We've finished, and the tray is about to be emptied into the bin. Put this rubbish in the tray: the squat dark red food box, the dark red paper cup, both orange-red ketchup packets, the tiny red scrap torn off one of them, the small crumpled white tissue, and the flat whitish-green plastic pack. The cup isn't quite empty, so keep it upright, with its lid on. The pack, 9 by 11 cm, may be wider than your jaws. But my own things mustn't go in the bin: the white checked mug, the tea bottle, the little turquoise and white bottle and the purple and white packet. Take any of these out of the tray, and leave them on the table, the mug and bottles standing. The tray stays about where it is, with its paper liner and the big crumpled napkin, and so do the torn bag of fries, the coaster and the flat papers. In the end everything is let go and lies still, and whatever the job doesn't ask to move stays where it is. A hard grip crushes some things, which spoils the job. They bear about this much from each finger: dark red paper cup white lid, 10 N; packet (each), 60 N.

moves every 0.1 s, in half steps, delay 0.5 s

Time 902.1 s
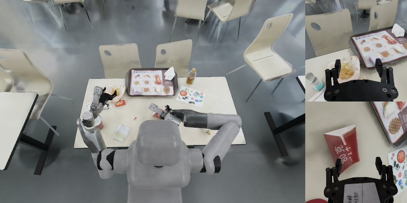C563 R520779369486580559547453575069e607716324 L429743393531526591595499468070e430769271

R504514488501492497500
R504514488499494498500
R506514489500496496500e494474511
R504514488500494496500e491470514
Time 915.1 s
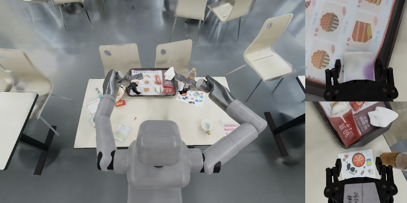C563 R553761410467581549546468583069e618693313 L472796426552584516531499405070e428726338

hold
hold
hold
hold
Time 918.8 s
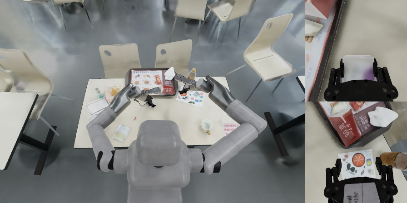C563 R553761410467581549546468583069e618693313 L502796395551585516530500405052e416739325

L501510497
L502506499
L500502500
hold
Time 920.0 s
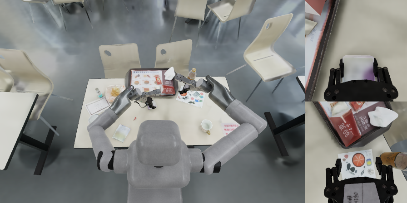C563 R553761410467581549546468583069e618693313 L501797393551585516531500405066e415739324

L430494512497494514500
L425496512495492515500
L428494509495492515500
L426492509495492515500
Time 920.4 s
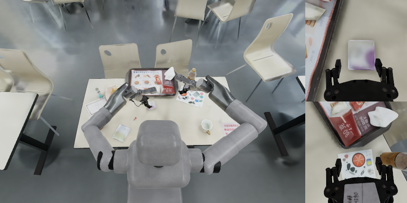C563 R553761410467581549546468583069e618693313 L488790394545588515533500406069e409733323

L428492509494494513500
L426488509494492513500
L426486509496492512500
L429482511496494512500
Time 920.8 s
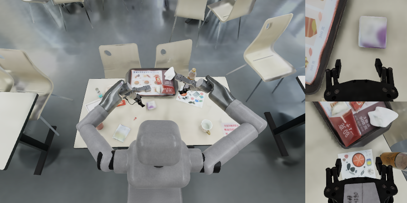C563 R553761410467581549546468583069e618693313 L474790395535593514537500407069e404728324

L431482510496494512500e481454501
L458486508498496507500e486462503
L460488507498496507500
L459490505498496505500
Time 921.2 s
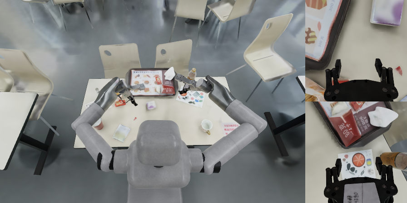C563 R553761410467581549546468583069e618693313 L462788397527595512541500409069e401722324

L457488506498496505500
L471492503e494472500
L480502504499498503500e497476503
L479510506500498504500
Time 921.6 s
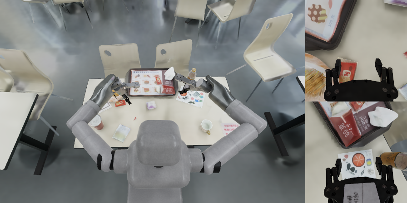C563 R553761410467581549546468583069e618693313 L451786398521597510543500410069e398715324

L484512504
L490510502499498503500
L492512501
L492512501e502486506
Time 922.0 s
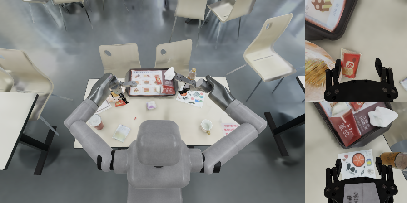C563 R553761410467581549546468583069e618693313 L446785398519598509545500410069e397713324

L492512501499498503500e502484506
L488504503
L496500501
hold
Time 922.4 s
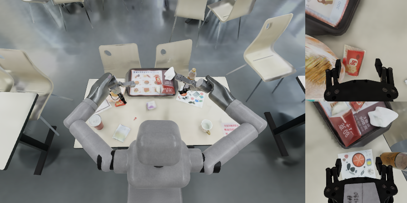C563 R553761410467581549546468583069e618693313 L444787399517598509546500411069e397711324

hold
hold
L499522503500508500500
L495540504500514500500
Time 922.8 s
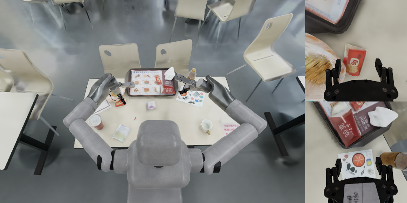C563 R553761410467581549546468583069e618693313 L442789399515598508546500411069e398710325

L493544498498514501500
L497526497498508501500
L502520499498506501500
L504522500500508500500
L504524499500508500500
L501520497
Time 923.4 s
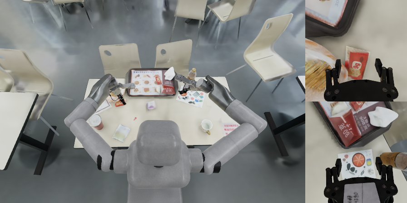C563 R553761410467581549546468583069e618693313 L442795400516598507539501408069e399712326

L502516499500504500500
L502516499500506500500e507494508
L502512499e505492507
L498508501498504501500
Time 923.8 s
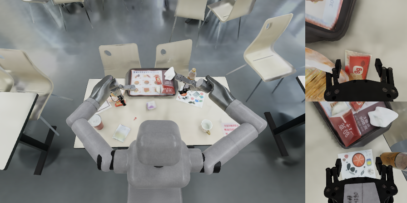C563 R553761410467581549546468583069e618693313 L442798400516598507535500406069e400713327

L503510501
L502508499
L501504497
L499504498
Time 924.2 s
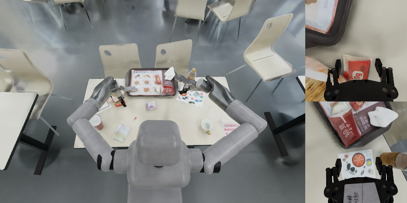C563 R553761410467581549546468583069e618693313 L443801400516598506532500405069e401713327

L499504498
L501504497
L501504497
L501504497
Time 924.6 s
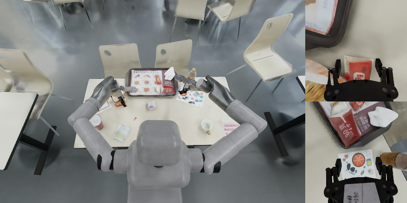C563 R553761410467581549546468583069e618693313 L443802401517598505531500405069e402713328

L501504497
L501504497
L501504497
L501504497
L501504497
L501504497
L501504497
L501506497
L501508497
L500508496
L500506496
L499506496
L499506496
L500506494
L500506494
L498506494
L498506494
L498506494
L498506494
L498506494
L498506494
L498506494
L498506494500502500460
L498506494500502500460
L499504492498502501460
L497504493498500501460
L497504493498500501460
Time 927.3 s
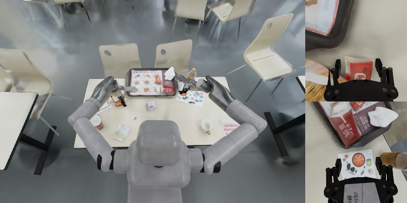C563 R553761410467581549546468583069e618693313 L443802401517598506531501405064e402713328

L497504493498500501460
L518492485
L538482477
L542456486
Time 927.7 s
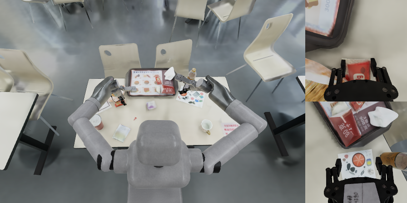C563 R553761410467581549546468583069e618693313 L443801401517598507530501405049e402713328

L532436498501498497490
L532438526504488494490
L535454544505480491490
L540468558506478489490
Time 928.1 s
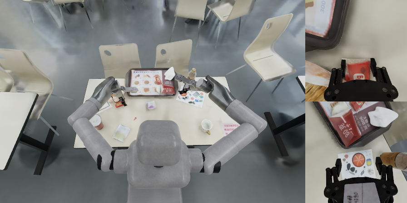C563 R553761410467581549546468583069e618693313 L448800397516599505530499405048e402712328

L539476562508476488490
L536484563506476489490
L534486564505478490490
L533488567506478489490
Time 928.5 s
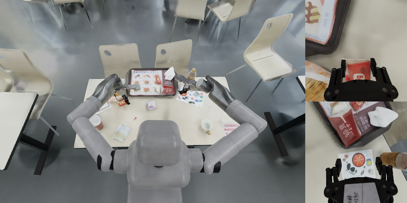C563 R553761410467581549546468583069e618693313 L454791401519598507538500407048e403710330

L533490567507478491490
L533494562507476491490
L537494561506476489490
L525496535503486492490
